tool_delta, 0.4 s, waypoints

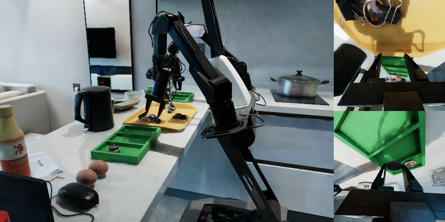R 74 303 1575, 15 96 24, -60 -11 79, 37. L -65 322 1054, -29 95 -11, 86 20 -48, 55. Camera 389, 0 28 96, 100 0 0

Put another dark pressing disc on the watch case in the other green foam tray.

R462561520504494485489 L553498490506498513501
